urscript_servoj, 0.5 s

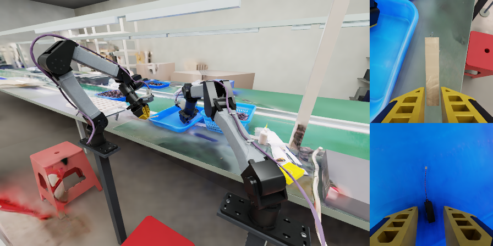R joints 48 155 141 -43 2 -25, 430 127 23, 38 39 -84, 90 -35 25, 29. L joints -5 69 41 -49 35 66, 209 236 98, 14 -58 -80, -97 -25 1, 15. Camera -337 -324 397, 78 47 -40, 52 -86 0
servoj([0.8438, 2.7111, 2.4679, -0.7487, 0.0323, -0.4284]) # right
rq_move(175) # right
servoj([-0.0930, 1.1966, 0.7213, -0.8522, 0.6070, 1.1503]) # left
rq_move(214) # left

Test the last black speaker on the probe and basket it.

servoj([0.8437, 2.7161, 2.4880, -0.7731, 0.0316, -0.4286]) # right
rq_move(248) # right
rq_move(255) # left
